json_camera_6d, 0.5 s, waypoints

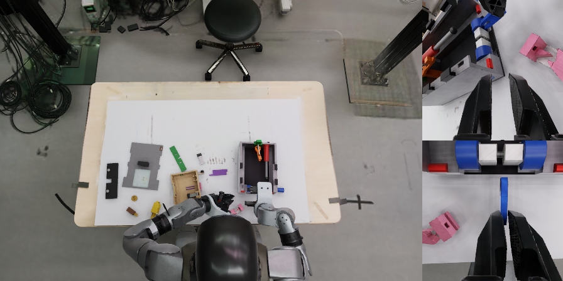R 170 226 1057, -1 -1 100, 100 5 1, 5. L 74 211 1041, 80 -7 60, -23 89 40, 14. Camera 1115, 1 -31 -95
{"right": {"position": [0.170, 0.226, 1.057], "rotation": [0.048, -0.999, -0.005, 0.999, 0.048, 0.006], "gripper": 0.005}, "left": {"position": [0.074, 0.211, 1.041], "rotation": [0.558, 0.456, -0.693, -0.226, 0.887, 0.403], "gripper": 0.014}}

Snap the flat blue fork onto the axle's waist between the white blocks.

{"right": {"position": [0.168, 0.230, 1.073], "rotation": [0.037, -0.999, -0.004, 0.999, 0.037, 0.004], "gripper": 0.000}, "left": {"position": [0.078, 0.214, 1.039], "rotation": [0.550, 0.464, -0.694, -0.229, 0.883, 0.409], "gripper": 0.014}}
